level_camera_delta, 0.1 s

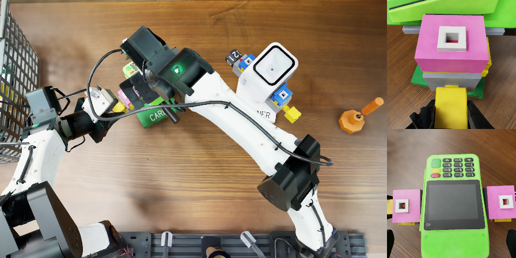R -107 696 346, -31 86 41, 79 -1 61, 102. L -211 798 306, 59 61 53, 65 2 -76, 24. Camera 906, -1 95 30, 100 1 0

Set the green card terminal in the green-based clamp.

R497495504500500499501 L493506494498500503496
